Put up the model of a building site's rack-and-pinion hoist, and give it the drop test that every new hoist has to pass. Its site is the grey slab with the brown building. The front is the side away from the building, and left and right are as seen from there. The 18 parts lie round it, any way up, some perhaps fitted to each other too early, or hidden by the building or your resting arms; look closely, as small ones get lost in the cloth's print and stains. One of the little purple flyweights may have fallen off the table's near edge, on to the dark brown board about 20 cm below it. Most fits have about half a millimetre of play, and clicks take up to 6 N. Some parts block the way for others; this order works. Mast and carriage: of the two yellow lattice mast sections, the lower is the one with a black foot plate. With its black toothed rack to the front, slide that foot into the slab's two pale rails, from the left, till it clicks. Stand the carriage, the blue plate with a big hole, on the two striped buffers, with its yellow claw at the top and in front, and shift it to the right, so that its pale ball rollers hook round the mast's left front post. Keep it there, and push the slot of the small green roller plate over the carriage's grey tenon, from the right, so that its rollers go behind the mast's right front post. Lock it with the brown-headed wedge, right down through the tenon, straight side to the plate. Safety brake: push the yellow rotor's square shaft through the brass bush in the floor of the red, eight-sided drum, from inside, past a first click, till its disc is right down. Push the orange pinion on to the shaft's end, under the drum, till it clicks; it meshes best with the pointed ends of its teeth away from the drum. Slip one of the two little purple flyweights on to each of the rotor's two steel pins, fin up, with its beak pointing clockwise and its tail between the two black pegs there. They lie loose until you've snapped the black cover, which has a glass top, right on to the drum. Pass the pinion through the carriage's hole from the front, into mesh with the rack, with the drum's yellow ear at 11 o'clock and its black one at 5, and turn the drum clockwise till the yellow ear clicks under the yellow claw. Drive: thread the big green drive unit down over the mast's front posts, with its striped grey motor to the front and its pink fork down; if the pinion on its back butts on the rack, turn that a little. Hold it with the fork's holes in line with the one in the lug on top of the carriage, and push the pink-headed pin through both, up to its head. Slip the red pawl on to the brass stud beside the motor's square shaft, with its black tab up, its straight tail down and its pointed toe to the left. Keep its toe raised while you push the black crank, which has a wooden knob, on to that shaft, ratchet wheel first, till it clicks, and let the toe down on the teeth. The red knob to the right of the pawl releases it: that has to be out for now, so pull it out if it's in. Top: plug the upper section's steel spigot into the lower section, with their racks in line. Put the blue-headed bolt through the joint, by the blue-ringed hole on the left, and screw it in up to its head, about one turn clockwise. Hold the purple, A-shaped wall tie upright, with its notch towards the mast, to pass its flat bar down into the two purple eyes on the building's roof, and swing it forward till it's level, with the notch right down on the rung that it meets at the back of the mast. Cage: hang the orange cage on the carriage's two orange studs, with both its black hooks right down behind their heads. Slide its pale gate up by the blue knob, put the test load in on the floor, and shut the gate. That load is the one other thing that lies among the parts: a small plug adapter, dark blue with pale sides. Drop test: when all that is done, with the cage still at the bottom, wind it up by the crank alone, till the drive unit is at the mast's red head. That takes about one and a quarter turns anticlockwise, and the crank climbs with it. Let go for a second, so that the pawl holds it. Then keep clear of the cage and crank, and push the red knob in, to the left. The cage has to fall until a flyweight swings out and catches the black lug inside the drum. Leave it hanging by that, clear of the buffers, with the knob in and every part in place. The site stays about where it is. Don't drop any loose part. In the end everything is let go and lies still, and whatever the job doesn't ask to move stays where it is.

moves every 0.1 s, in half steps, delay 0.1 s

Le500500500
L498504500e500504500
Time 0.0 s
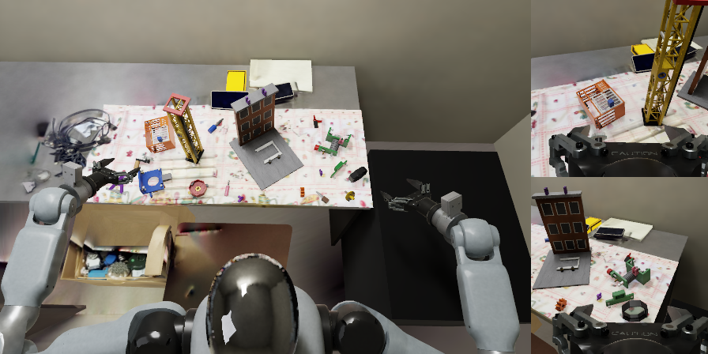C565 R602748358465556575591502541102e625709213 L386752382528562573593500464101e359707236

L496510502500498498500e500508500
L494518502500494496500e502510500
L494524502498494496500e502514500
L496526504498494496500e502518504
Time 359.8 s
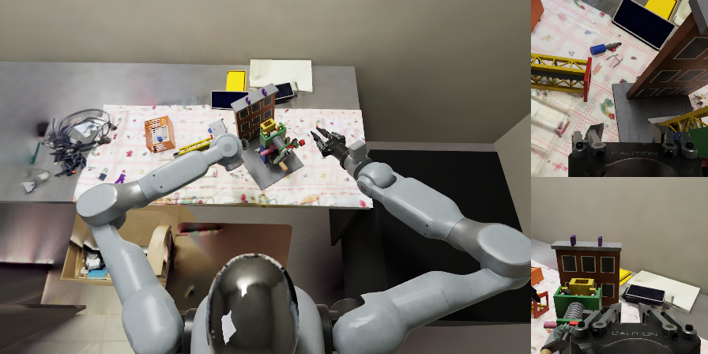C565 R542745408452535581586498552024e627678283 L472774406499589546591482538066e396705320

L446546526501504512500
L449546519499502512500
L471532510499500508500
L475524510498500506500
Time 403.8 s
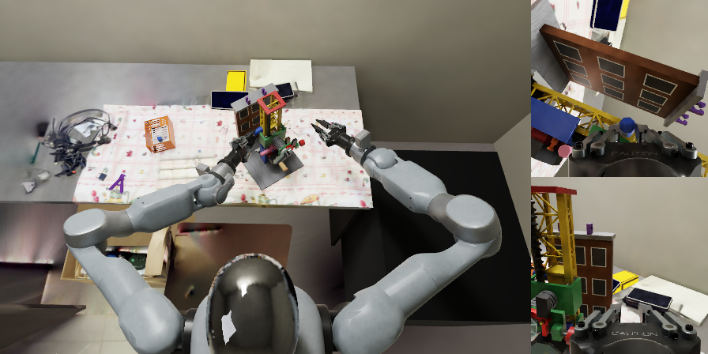C565 R545757424439529574577498564025e618683300 L492759417551519584485406530021e384715308

L500502500546502533490e556430562
L500502502546502531490
L500500502546500531490
L500500502546500531490e565482544
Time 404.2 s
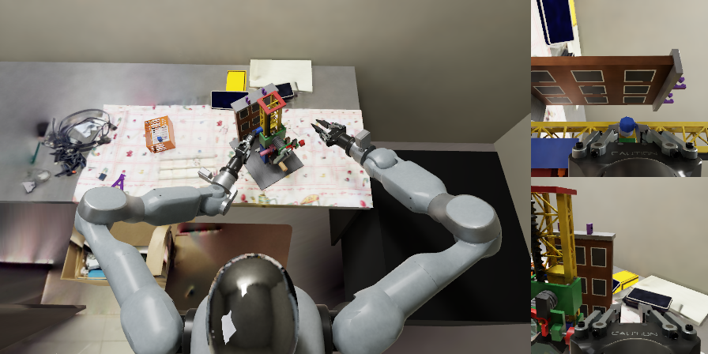C565 R545757424439529574577498564025e618683300 L492759416549501587507400496022e394703319

L500500502546500531490e565492540
L500500502546500533490
L500500504527500518490
L498500504508502505490
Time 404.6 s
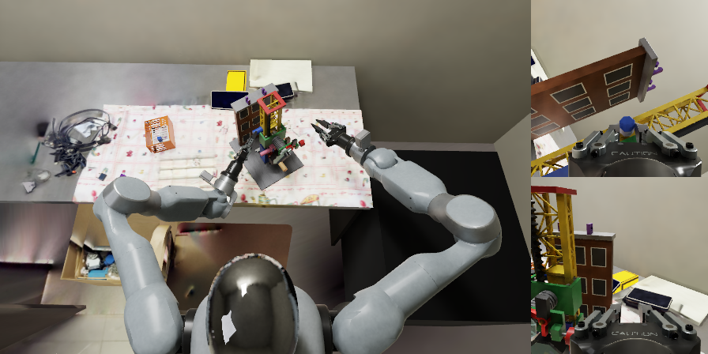C565 R545757424439529574577498564025e618683300 L492758416550484585528410467021e405703326

Le508494505
hold
hold
hold
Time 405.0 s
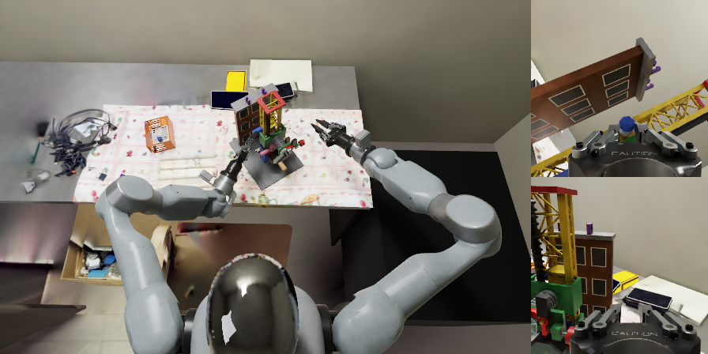C565 R545757424439529574577498564025e618683300 L492758416551483584528411465021e406703327

hold
L500500500500500500514
L502500500500500500512
L502500500500500500510e514488507
Le514488507
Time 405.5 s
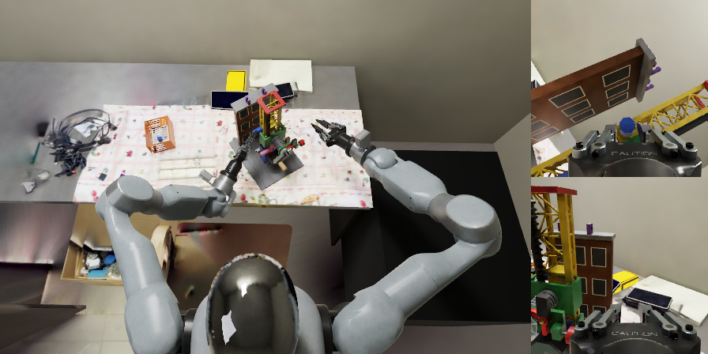C565 R545757424439529574577498564025e618683300 L492758417551483584529411465030e407702327

L506500498
hold
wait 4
L486506473500500498506
L470512448500500498506
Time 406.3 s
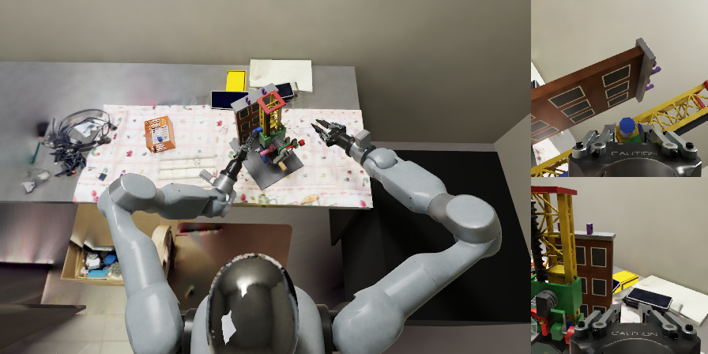C565 R545757424439529574577498564025e618683300 L492758416551482584528411464032e408700328

L461496485489498487500e488470495
L462468533480496473500e502448502
L463454547480494471500
L452478539478494471500
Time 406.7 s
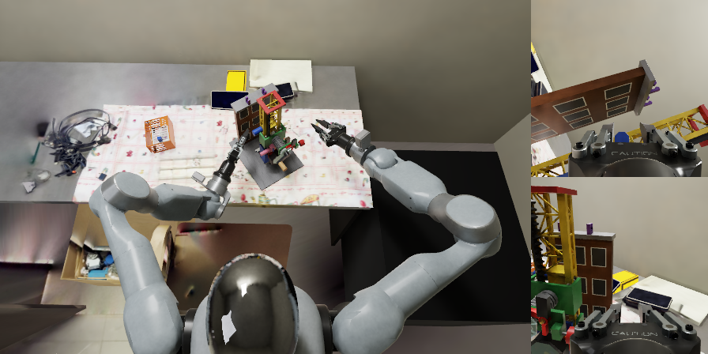C565 R545757424439529574577498564025e618683300 L484755416547484587517405473037e405696326

L442494530478494469500
L438498526480492467500e477486485
L433512516480492469500e477492485
L436520508480494471500
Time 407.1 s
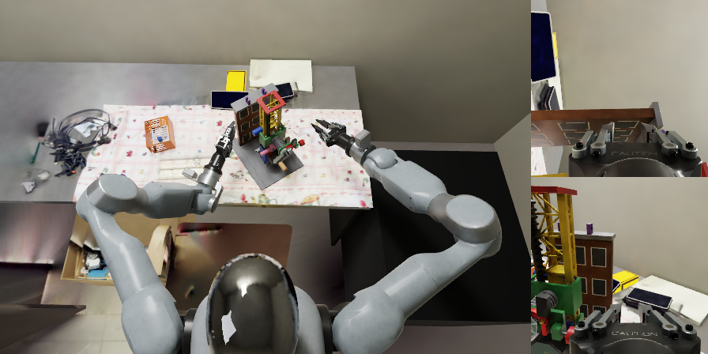C565 R545757424439529574577498564025e618683300 L472754423539488591495401490037e399693323

L456518503487496483500
L462520497487496483500
L449528493482496475500
L449526493487496481500
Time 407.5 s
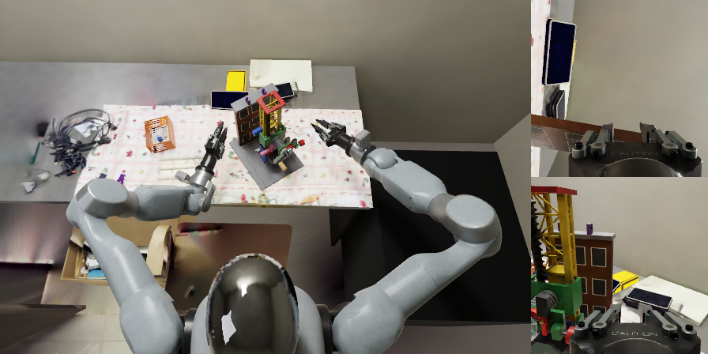C565 R545757424439529574577498564025e618683300 L461758423535493593479402501037e394694319

L453526491487496483500
L449532487484496477500
L447532487487494481500
L449532485485496481500
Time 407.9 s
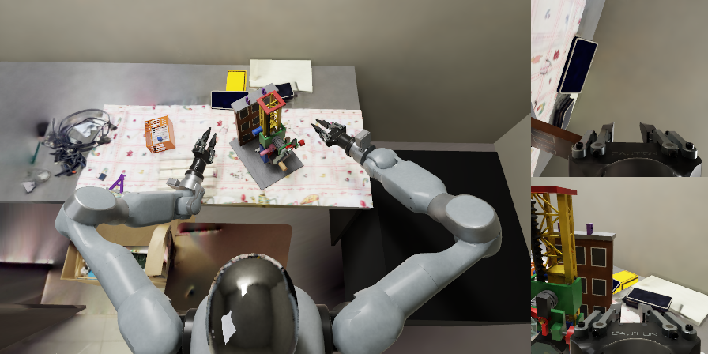C565 R545757424439529574577498564025e618683300 L450764421531498595464407510037e387695314

L445532484485496479500
L439532482487494481500
L443534480485496481500
L440534478485496479500
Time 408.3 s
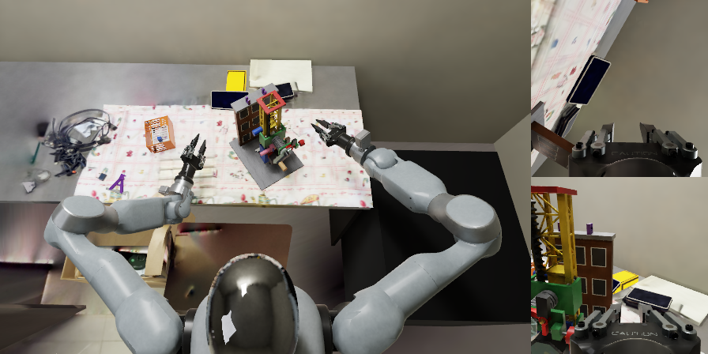C565 R545757424439529574577498564025e618683300 L439771418529503596451415518037e381697308

L436534478485496479500
L461524487491498489500
L457520487491496491500
L447526481489496483500
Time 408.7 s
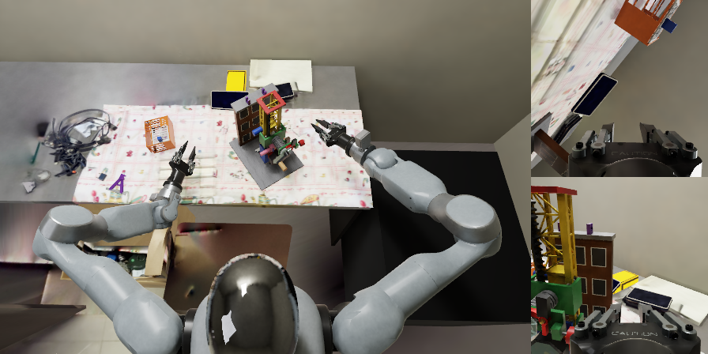C565 R545757424439529574577498564025e618683300 L429777415527509596440424524037e376697302

L430528479487494481500
L455522485491496489500
L455518485491498491500
L445522482489498485500e471512450
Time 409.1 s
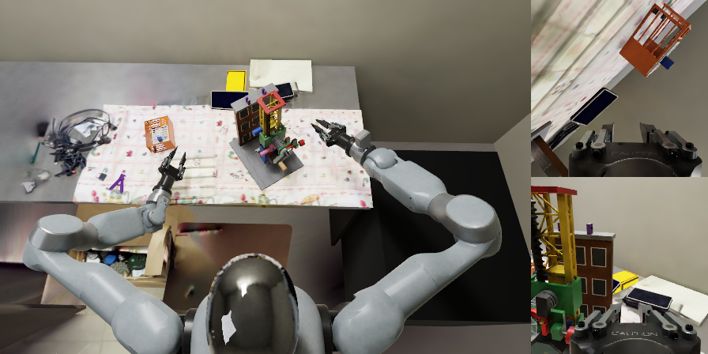C565 R545757424439529574577498564025e618683300 L419782411526513596431433528037e371698296

L424524479489494483500e466516440
L449516485491496489500
L453512487491496489500
L445514484491496485500
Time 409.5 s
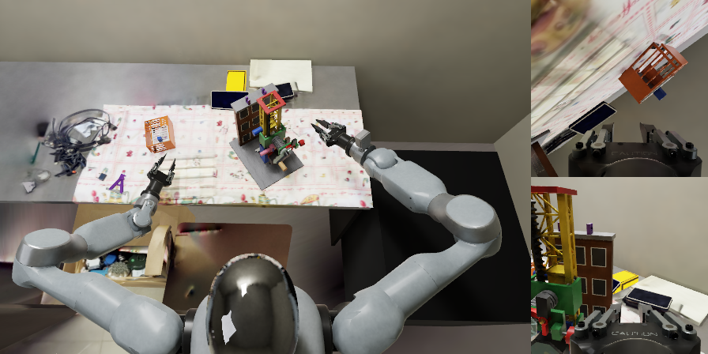C565 R545757424439529574577498564025e618683300 L408787407526518595424443532037e367699287

L429518481489496485500
L449516485491498491500e483514457
L449514485493496490500e483518453
L441512482491496485500
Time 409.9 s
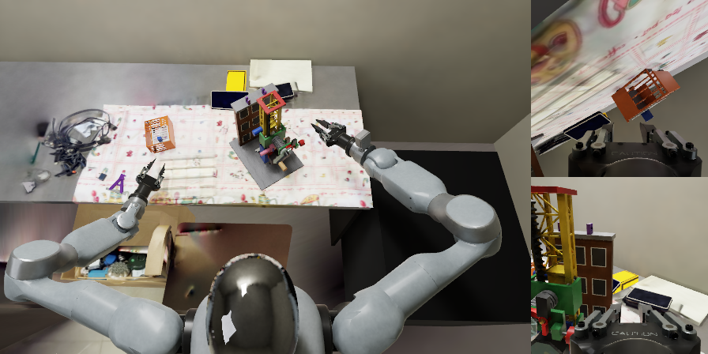C565 R545757424439529574577498564025e618683300 L397790403526522594418454534037e363700280

L426514479489496485500
L447510485493496490500
L449510485493496490500
L445514480489498485500e492510464
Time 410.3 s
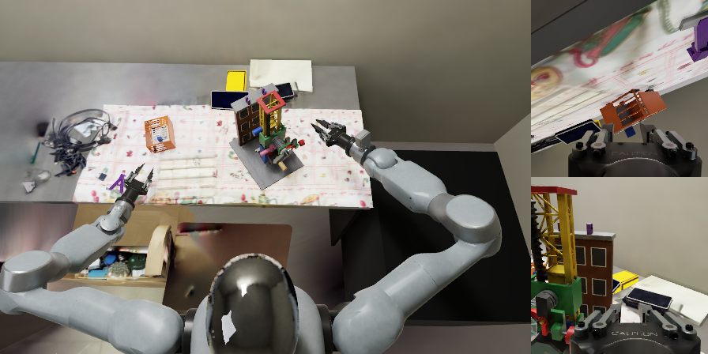C565 R545757424439529574577498564025e618683300 L386793399526526593413465535037e361701273

L424516475489494485500e489512459
L445508484493496490500
L451506485493498490500
L440510478489496485500
